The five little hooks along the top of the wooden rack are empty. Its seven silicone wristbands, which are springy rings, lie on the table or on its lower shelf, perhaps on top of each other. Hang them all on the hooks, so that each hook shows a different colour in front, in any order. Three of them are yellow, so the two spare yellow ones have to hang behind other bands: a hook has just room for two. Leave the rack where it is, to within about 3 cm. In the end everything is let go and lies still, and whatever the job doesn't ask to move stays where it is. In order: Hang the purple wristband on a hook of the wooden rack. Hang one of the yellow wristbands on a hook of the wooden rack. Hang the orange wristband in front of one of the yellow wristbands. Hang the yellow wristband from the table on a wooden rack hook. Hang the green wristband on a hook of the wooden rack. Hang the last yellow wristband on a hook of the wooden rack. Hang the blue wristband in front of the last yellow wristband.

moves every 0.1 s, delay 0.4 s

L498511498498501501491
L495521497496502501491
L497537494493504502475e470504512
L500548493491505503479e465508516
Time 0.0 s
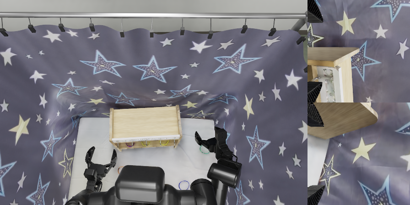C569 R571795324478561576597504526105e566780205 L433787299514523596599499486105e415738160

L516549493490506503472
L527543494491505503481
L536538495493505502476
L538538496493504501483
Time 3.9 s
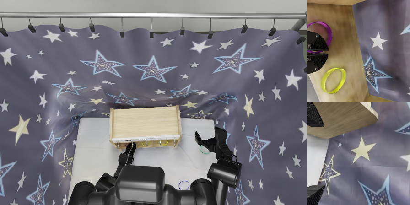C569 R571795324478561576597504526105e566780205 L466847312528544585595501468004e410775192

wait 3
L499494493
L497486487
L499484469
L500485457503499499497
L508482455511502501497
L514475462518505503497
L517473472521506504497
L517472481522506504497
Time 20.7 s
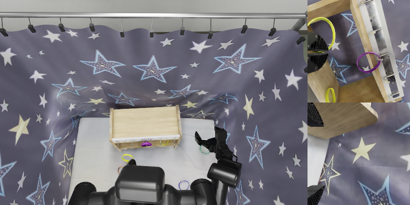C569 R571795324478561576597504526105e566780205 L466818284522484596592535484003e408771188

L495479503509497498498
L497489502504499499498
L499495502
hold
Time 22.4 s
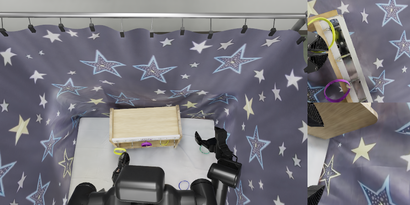C569 R571795324478561576597504526105e566780205 L460799291523475594592538488003e401766186

L501505506
L501503503500500500514
L501501501500500500512
L501501500500500500509
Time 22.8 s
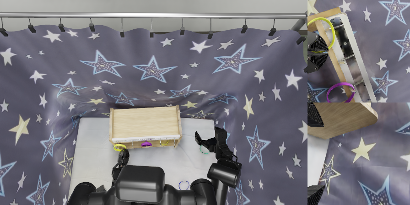C569 R571795324478561576597504526105e566780205 L459802296523475594592538488003e401768188

hold
hold
hold
hold
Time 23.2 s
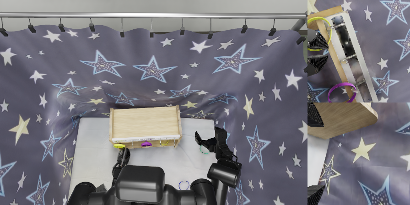C569 R571795324478561576597504526105e566780205 L459802297523475594592538488013e401769189

hold
L498502489
L497504477499500499500
L496520472487499498505
L495532474478497496505
L496533478475497495500
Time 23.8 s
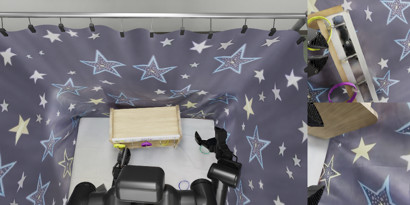C569 R571795324478561576597504526105e566780205 L459802296523474594592538489013e401768188

L497532483475497495500
L496530484476496495500
L497530484476496495500
L497530485476497494500
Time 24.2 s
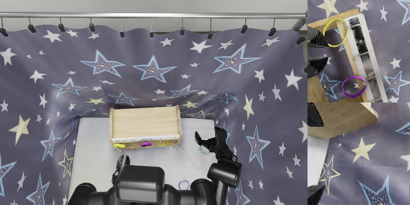C569 R571795324478561576597504526105e566780205 L457814286519498598594529483018e400762181

L496529486476497494500
L495529486476497495500
L496528487476497495500e502491492
L496528488476496496505e504496494
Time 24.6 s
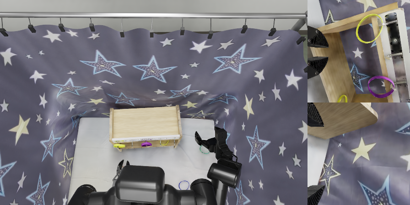C569 R571795324478561576597504526105e566780205 L456828280515532594597513480018e400755175

L495527488477496496505
L496527489477497495500
L495528491477496495500
L495523495481496496500
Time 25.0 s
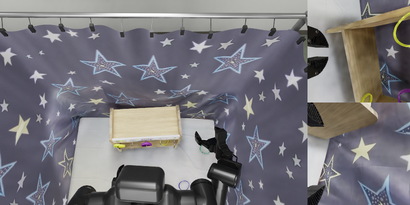C569 R571795324478561576597504526105e566780205 L454842273514563576599499483019e399752173

L496519497484497497500
L496513499488498498500
L497508501493499498500
L498504502497499499500
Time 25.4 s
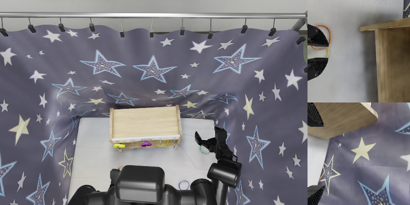C569 R571795324478561576597504526105e566780205 L453855266517584552599486491022e401756175

L498502501
hold
hold
hold
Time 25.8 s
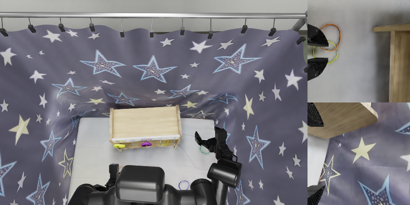C569 R571795324478561576597504526105e566780205 L453859266519589541598482495022e404760178

hold
L501507501501501501500
L503514503501502501500
L505519504502503501500
L505521507503503502500
L506521506501503502500
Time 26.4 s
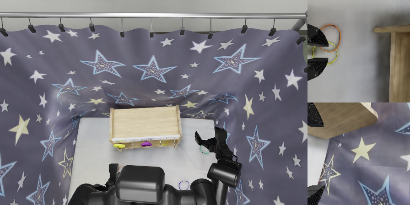C569 R571795324478561576597504526105e566780205 L452860266518589541598482494022e404762179

L506518508
L504512508
L503508505
L502503503501500500478
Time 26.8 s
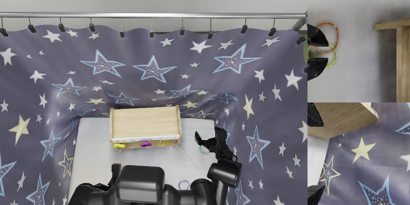C569 R571795324478561576597504526105e566780205 L454868268518589542598485490022e405765182

L501501501501500500478
L501500500500500500486
L501500499500500500494
L500499500500500500495
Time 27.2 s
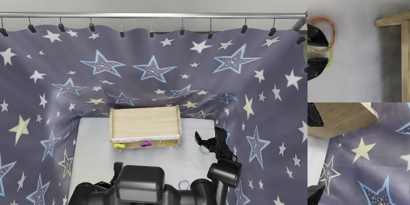C569 R571795324478561576597504526105e566780205 L455872270518589543598485490015e407768184

L501499500500500500495
hold
hold
hold
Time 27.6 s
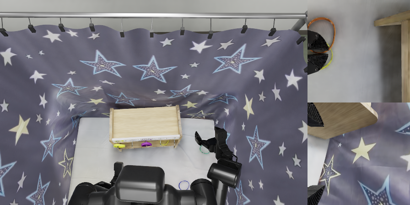C569 R571795324478561576597504526105e566780205 L455872270518589543598485490006e407768184

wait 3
L499491501
L497481502
L497467507510501502495
L499457510519501505495
L505458504520501505495
L507460504520502504495
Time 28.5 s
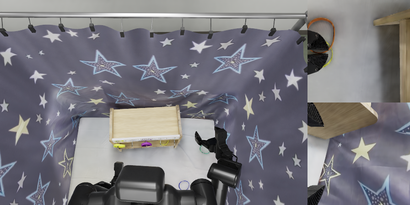C569 R571795324478561576597504526105e566780205 L455868270518589542598485490006e406766183

L506462504520502504495
L505462504521502505495
L505464503520502506495
L505464504520502505495
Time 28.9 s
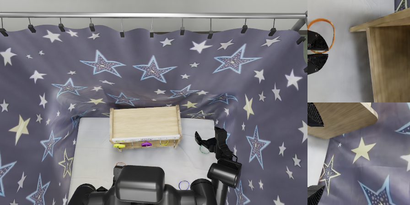C569 R571795324478561576597504526105e566780205 L455850276511573567599498486006e403759177

L505463506521502505495
L504464505521502506495
L504464506520501505495e505503499
L504464508521501505495e505505501
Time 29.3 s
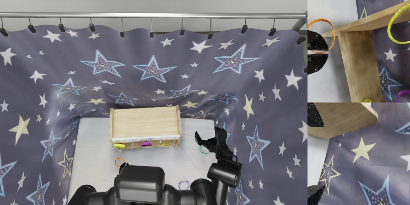C569 R571795324478561576597504526105e566780205 L456833279507549587598511486006e401754174

L503463509521501505495
L503463508521502506495
L503467507519502505495
L503473507516501504495
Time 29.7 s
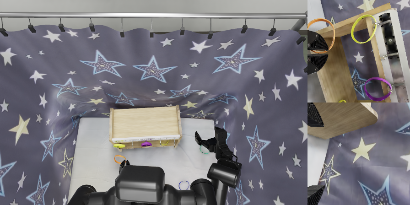C569 R571795324478561576597504526105e566780205 L458816282505520598596525490006e402755174

L502481506511501503495
L501487504508501502495
L500493502504500502495
hold
